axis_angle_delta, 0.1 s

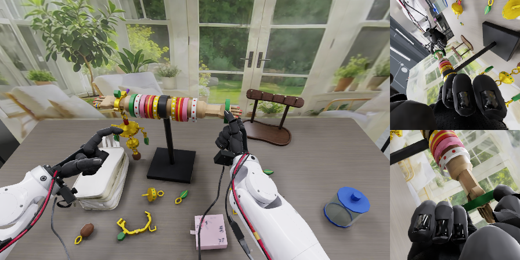R 579 -86 286, 56 48 68, -80 11 59, 68, tips -43 -107 210, -29 -193 207, -10 -117 108, 4 -115 106, 15 -113 96. L 436 199 258, -11 -99 4, 99 -11 -8, 93, tips -66 102 194, -46 217 193, -8 129 111, 4 125 96, 20 119 86. Camera 87 -21 690, 73 2 -68, 2 -100 -1

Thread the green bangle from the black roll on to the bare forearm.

right position: 0.4 3.8 -0.1; rotation: 0.63 0.32 0.70 0.4; gripper: 6.2; thumb: -0.1 0.0 0.0; index: -0.1 -0.1 0.0; middle: 0.0 0.0 0.0; little: 0.0 0.0 0.0
left rotation: 0.72 0.69 -0.06 0.1; middle: 0.0 0.0 0.0; ring: 0.0 0.0 0.0; little: 0.0 0.0 0.0
